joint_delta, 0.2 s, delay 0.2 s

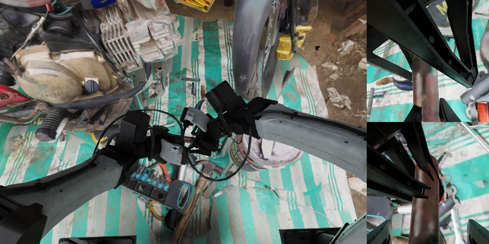R joints 38 118 78 -29 -32 -23, 300 35 159, -8 61 -79, 91 -28 -31, 67. L joints -24 98 35 18 34 73, 305 72 159, 31 -75 -58, -82 10 -57, 16. Camera 133 76 715, 39 -2 -92, -3 -100 1

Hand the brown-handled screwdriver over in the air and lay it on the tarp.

R500499500501496500460 L500500498500500500484
